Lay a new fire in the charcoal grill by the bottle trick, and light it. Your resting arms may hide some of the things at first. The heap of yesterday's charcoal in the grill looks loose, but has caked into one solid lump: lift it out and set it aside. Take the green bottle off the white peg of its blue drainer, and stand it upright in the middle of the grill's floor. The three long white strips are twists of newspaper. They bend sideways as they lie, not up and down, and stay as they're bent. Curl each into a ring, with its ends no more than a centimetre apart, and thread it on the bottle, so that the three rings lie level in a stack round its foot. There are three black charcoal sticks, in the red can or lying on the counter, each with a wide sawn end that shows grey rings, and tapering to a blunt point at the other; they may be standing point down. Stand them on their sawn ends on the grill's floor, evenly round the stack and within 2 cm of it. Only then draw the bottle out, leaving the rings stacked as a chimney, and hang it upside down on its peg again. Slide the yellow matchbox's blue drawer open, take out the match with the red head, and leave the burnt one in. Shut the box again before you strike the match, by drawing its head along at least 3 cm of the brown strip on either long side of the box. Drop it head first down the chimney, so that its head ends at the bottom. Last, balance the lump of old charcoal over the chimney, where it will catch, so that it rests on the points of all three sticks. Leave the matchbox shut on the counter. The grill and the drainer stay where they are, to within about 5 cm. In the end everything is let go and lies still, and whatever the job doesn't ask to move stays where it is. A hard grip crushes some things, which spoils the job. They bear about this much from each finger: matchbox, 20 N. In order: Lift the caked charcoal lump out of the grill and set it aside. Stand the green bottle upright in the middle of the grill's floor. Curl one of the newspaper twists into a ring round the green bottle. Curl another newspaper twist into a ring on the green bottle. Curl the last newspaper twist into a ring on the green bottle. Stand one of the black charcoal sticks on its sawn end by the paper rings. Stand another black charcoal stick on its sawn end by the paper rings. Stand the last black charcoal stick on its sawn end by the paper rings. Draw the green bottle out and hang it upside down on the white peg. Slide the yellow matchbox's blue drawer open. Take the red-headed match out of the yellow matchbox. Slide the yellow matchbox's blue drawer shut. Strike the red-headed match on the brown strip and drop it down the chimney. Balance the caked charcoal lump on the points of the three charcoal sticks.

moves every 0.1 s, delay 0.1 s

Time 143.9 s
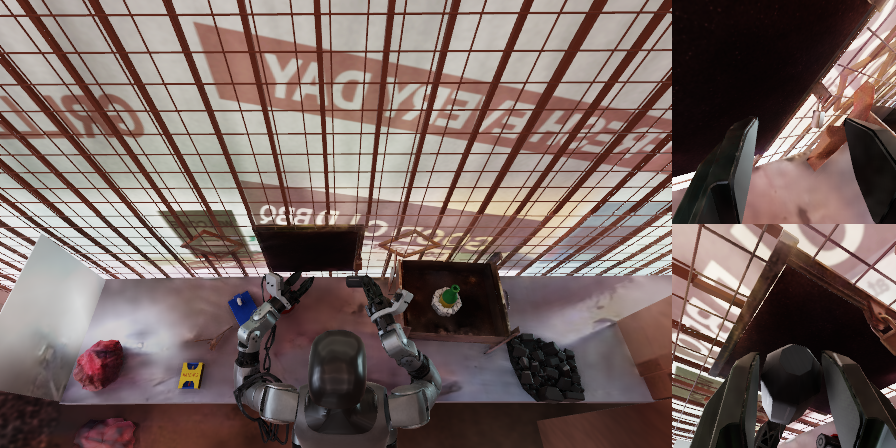C558 R518724344469499595554582519033e559758285 L473746358559507580575457449050e436763284

R540503516506509467490 L476534513494470524500
R549505518503510467490 L478537508494469523500
R555506519500511467490 L478537505495468522500
R560508517496511469490 L481537496496468519500
R563510514492510470490 L482536490496468518500
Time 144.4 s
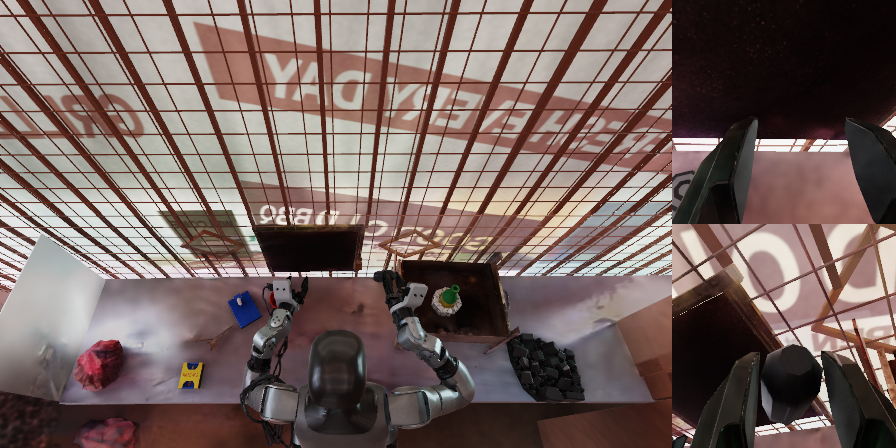C558 R536729351482510598590542513033e574746279 L465762361513529595598482492050e441767281

R558514507489508474490 L485532482497470514500
R552515502488507478490e510478487 L487527478497472512500
R543515498488506484490e505486490 L491524474497475509500
R538515496488505486490 L494520472498478508500
R533515494488505487490 L496518471498481506500
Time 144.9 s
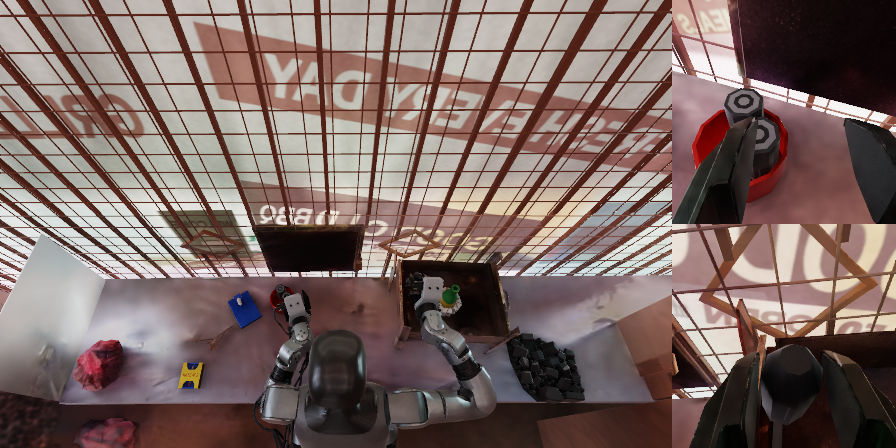C558 R556740351496536593600509501033e579735273 L461776350468535588594498535050e452773274

R529514494489504489490 L496516472498483505500
R520505497494503493490 L498509482499490503500
R514497500499503497490 L499503491500495502500
R509492502502503499490 L500500497e505501496
R508491502503503499490 L500501498
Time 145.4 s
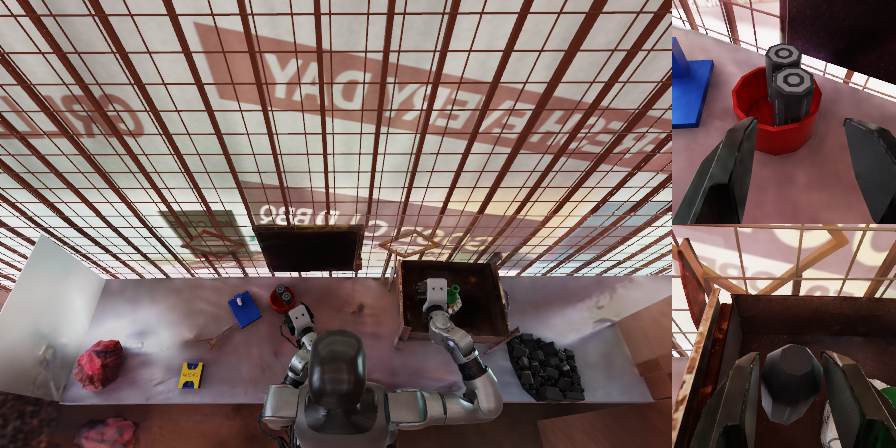C558 R560745350499545589600502500033e580732271 L461779345456535583589500546050e456774269

R508492502503503499490 L500501498
R508491502503503499490 L499501498
R506493502502502500490
R505495502
R502497501
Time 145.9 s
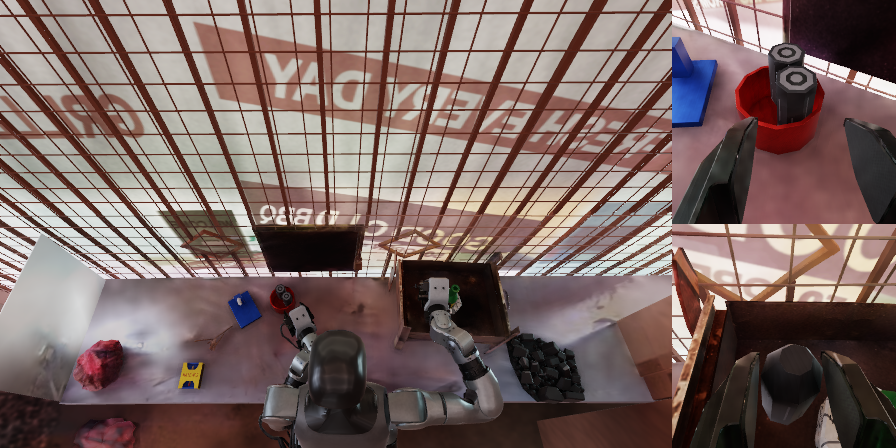C558 R562743350502544590600501498033e580732271 L460779344455534583588502547050e457774269

hold
hold
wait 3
R500514501
R500525501
R501531502
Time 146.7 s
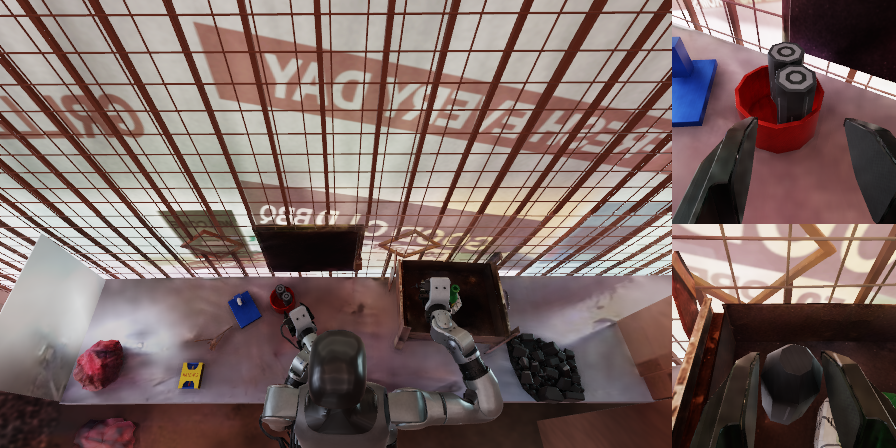C558 R562748351502543590600503497033e580734270 L460779344456535583588502547050e457774268

R499520501
R500517500
R500516499
R499517500
R499514500
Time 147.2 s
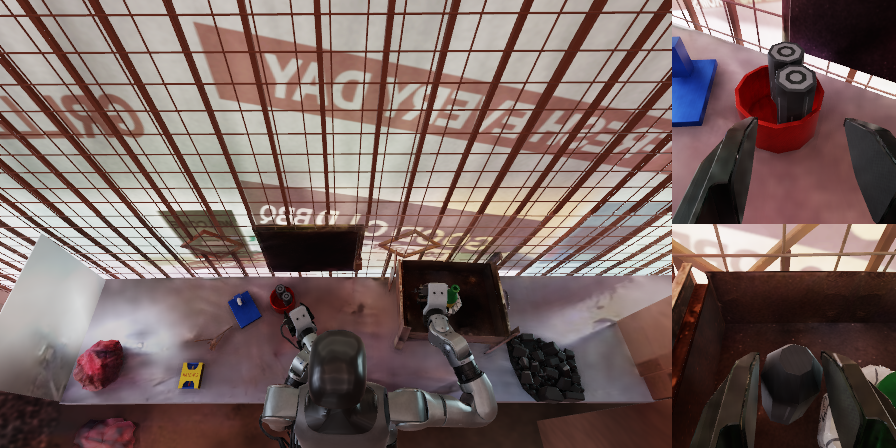C558 R562755351502543590600502497033e579739269 L460779344456535583588502547050e457774268

R500513500
R501511499
R501510499
R502510498
R502510498
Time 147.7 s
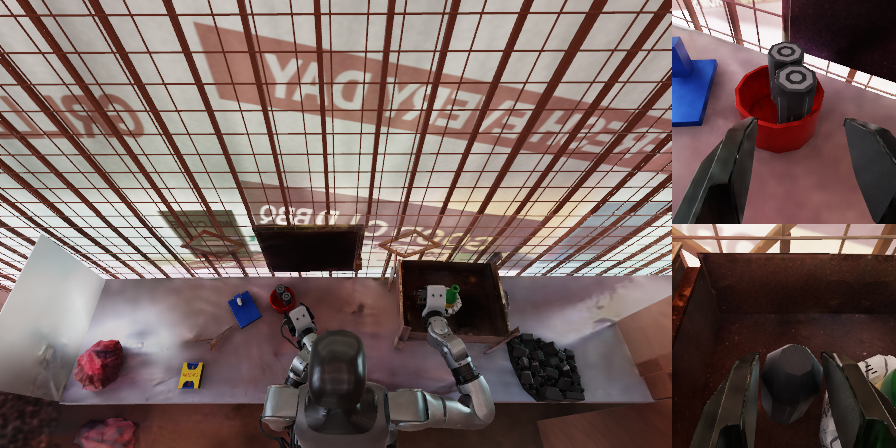C558 R563758351502543590600502497033e578741268 L460779344456535583588502547050e457774268

R500508499
R499506499
R499506498499500500514
R499506498498500500508
R499506498498499500506
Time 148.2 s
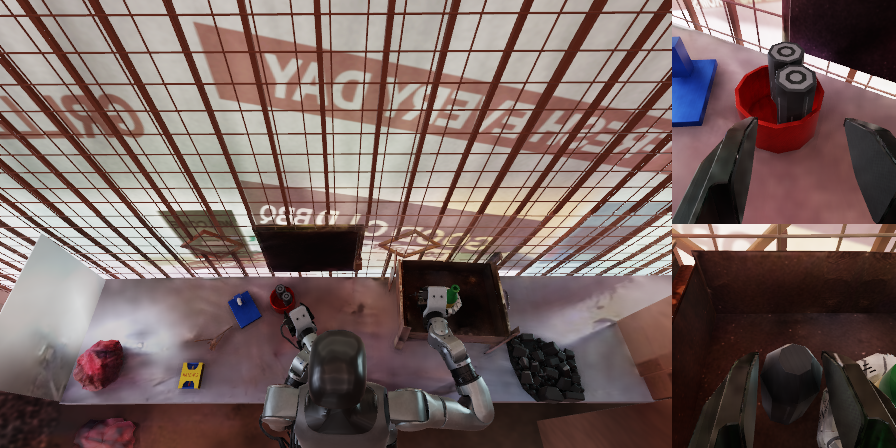C558 R564759351502542591600502497041e578741267 L460779344456535583588502547050e457774268

R498505498
R498502499
hold
hold
hold
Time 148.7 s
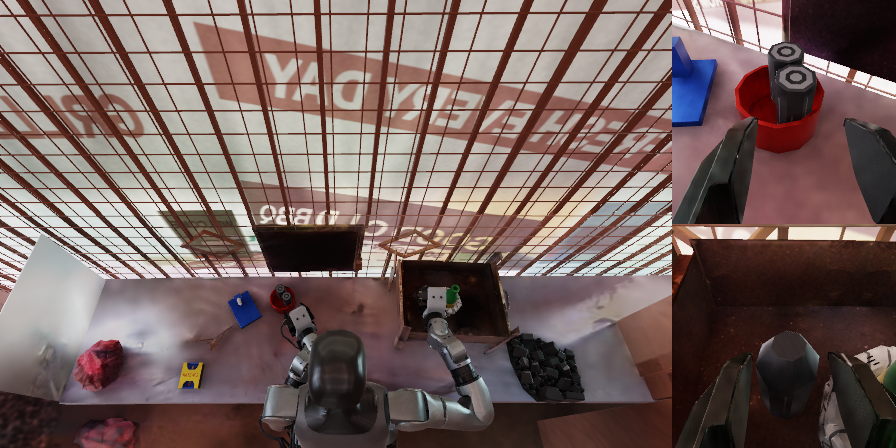C558 R563760350501543590600502498041e578741267 L461779345456535583589502546050e457774269

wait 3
L495504509
L491507517
L487510522
L487510519
L490510516
L493507510
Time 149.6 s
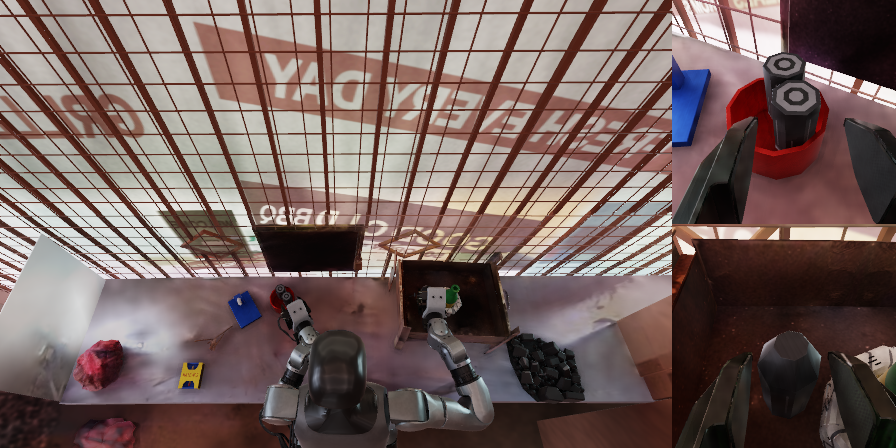C558 R563760350501543590600502498041e578741267 L457782352455533583589503546050e456774273

L495505508
L495504508
L495504509
L495504509
L495504508
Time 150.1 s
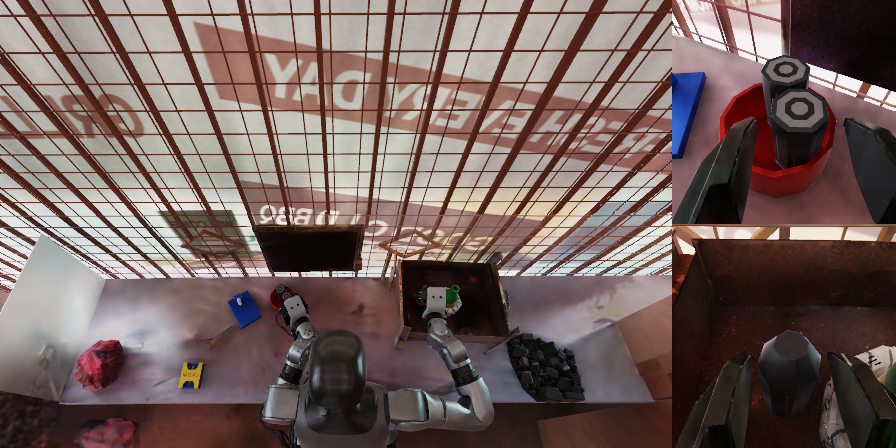C558 R563760350501543590600502497041e578741267 L455783355455534583589503546050e456774275

L495504508
L496503507
L497502505500500498460
L498501503500500498460
L499500502500500498464
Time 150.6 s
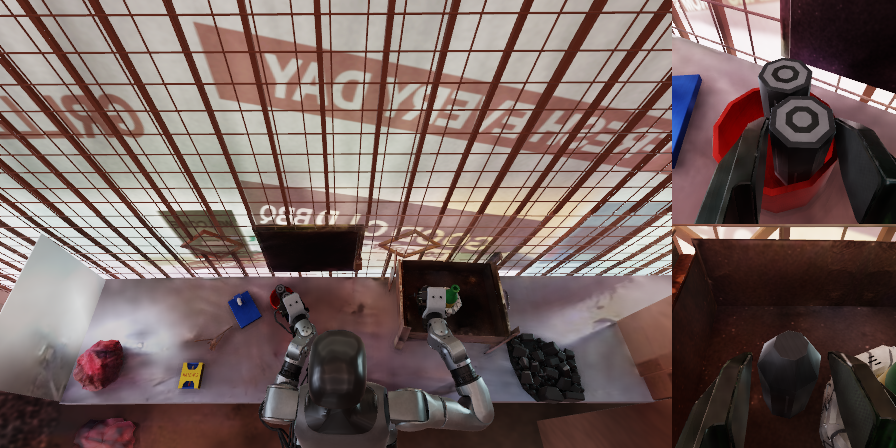C558 R563760350501543590600502497041e578741267 L454785357456534583589503546031e456774276

L499500501500500498470
L499500501500500498470
L499500501500500498470
hold
hold
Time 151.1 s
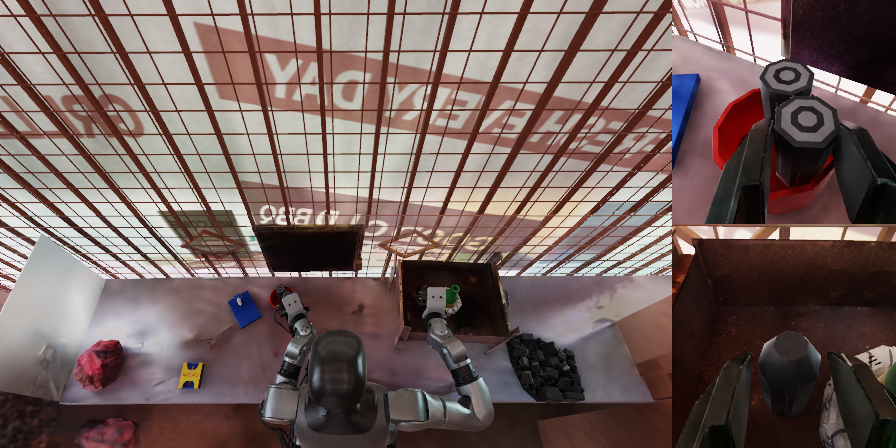C558 R563760350501543590600502497041e578741267 L453785357456535583589501546031e455773277

hold
hold
R500489496 L500485500
R500478492 L500469500
R498471481 L500457500
R497470474 L500457499
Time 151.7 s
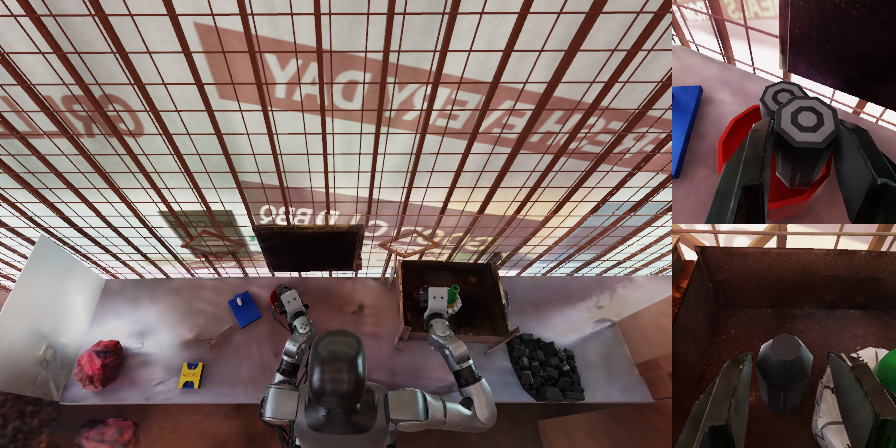C558 R564755346502545589600501497041e579738266 L454774358457534583589501546031e455772281

R486471489503493505500 L499459498
R477470509504486508500 L499459498
R469473520503479511509 L502471500503505504490
R468478519500477514509 L504483502507511508490
R463479512499473516505 L508490504510517512490
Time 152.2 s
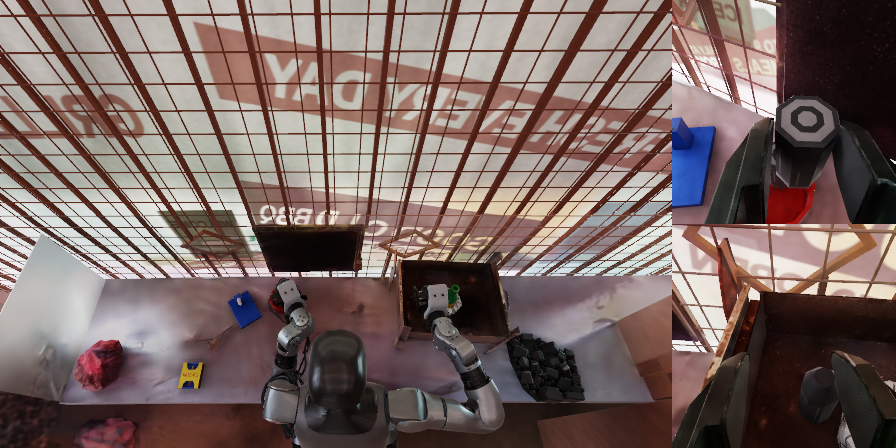C558 R552741349473538588596512524049e580732268 L454761358463529588592504538031e452770286

R462477507498471516500 L512487507513521513490
R461477496498469515500 L515485507514524514490
R461477489497468515500e498497519 L519485506515526514490
R462480479496467514500e497500516 L521482503516527515490
R465481474496467513500 L521480501516527517490
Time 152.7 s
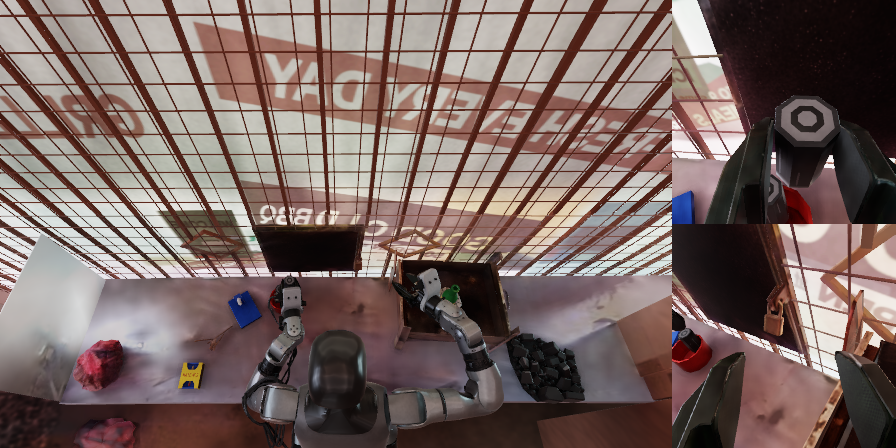C558 R535731346430529565571530563049e580728276 L461757360493509599598518505031e439766280

R469485468495468510500 L522478499517527519490
R471484467496468510500 L522477496517526519490
R475487470496470508500 L523476493518525519490
R479490474495473506500 L523475490519524520490
R483494480495477505500 L523476487520523522490
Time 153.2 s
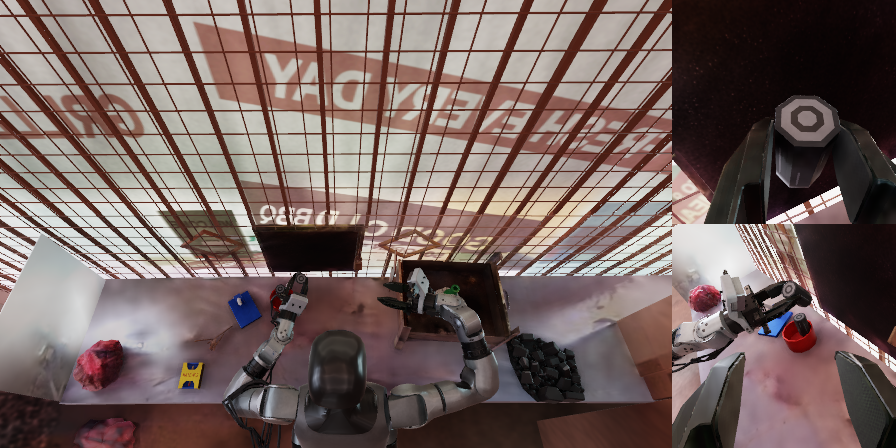C558 R522724332404520519526541587049e578727283 L473748357538490592582550471031e429758277

R486496485495480504500 L524478484520522523490
R489498490495483503500 L524480481520521524490e492488502
R491498493495485502500 L524481479521521524490e494489504
R495499496496491501500 L522483478522519524490
R499500499498497501500 L521485478523518525490
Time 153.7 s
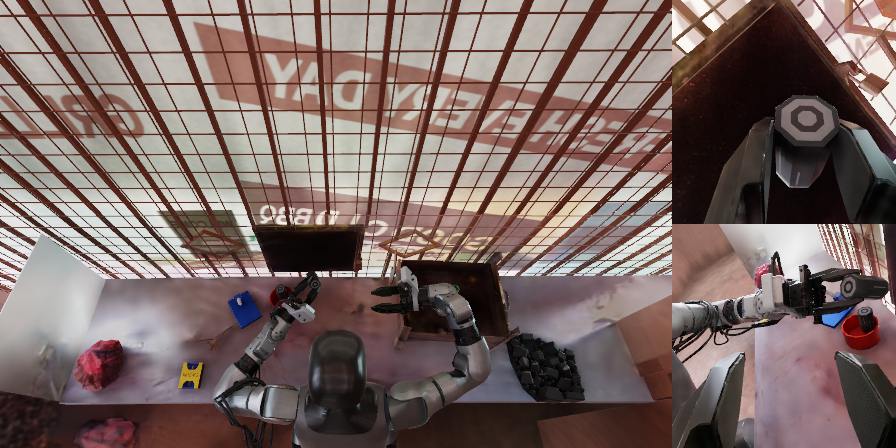C558 R517723328402518496505547588049e575726289 L484741348571486569548581467031e425751279

L520489477524517525490
R501497501 L519493476524516526490
R500495501 L518497477524515526490
R500495501 L517498477525514525490
R500496501 L516500478526513525490
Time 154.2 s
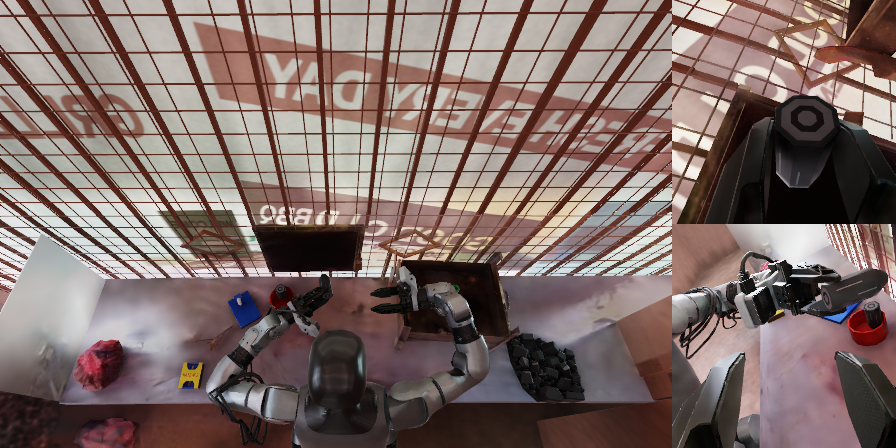C558 R518724328402518496505548588049e575726290 L493738338588495547512599488031e423746282

R500497501 L514503480526511525490
R500497500 L512503482527510524490
L510504484528509523490
L509504487529508523490
L508504489530507523490e503497509
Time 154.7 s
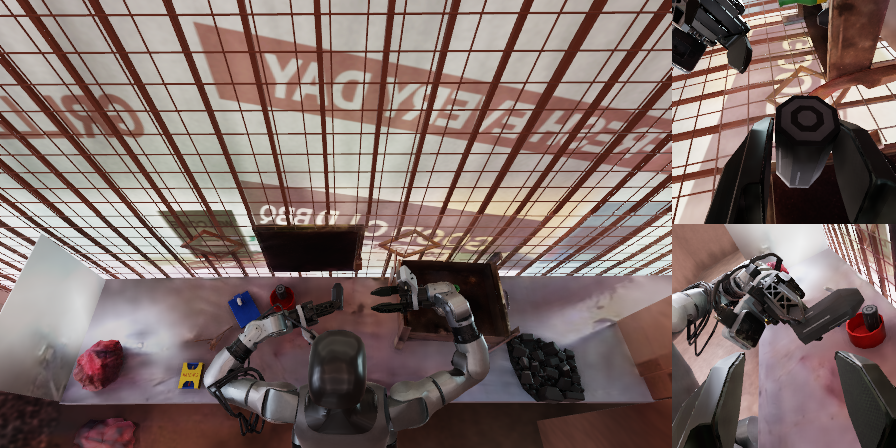C558 R518723328402517496505547588049e575726290 L499739329594512531479594528031e422742286

L507504492531506522490e503498510
L505502495532505520490
L504499498532504519490
L504497500532503517490
L503497502529502515490
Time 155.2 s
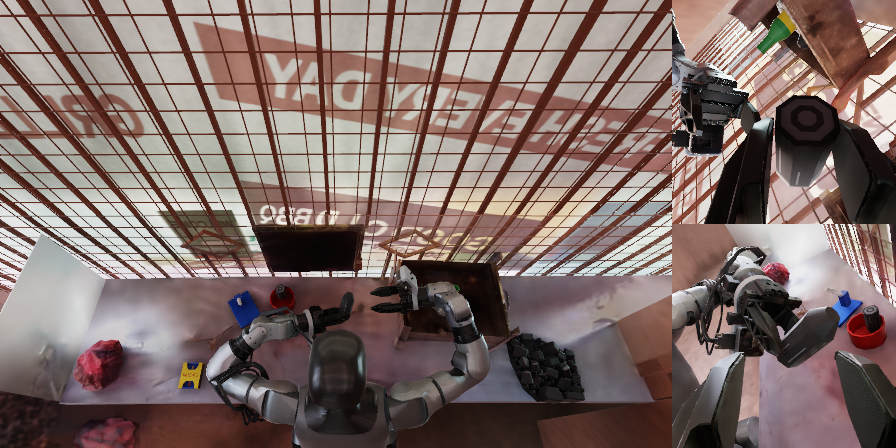C558 R518723328402517496505547588049e575726290 L503739325591528530459558570031e424739291

L502497503525501512490
L501496504523500510490
L502495505522500509490
L502494506523500509490
L502493506523500509490
